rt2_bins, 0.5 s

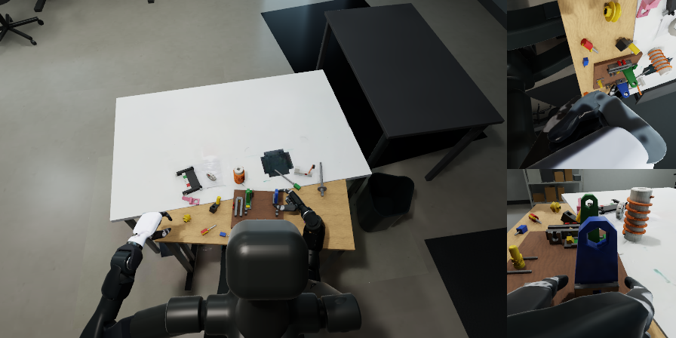R 504 -87 43, 12 95 -28, 99 -13 0, 64, tips -22 94 167, -25 176 179, -27 98 112, -47 103 114, -64 103 107. L 328 339 193, 16 -73 -67, 96 -6 29, 26, tips 47 110 158, 49 160 162, 42 111 103, 62 113 95, 77 117 89. Camera -90 27 1272, 52 -1 -85, -1 -100 0

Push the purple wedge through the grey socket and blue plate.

0 125 113 130 126 129 130 5 128 128 128 128 128 128 128 128 128 128 128 128 128 128 128 128 128 128 128 128 128 148 128 128 128 128 128 128 128 128 128 128 128 128 128 128 128
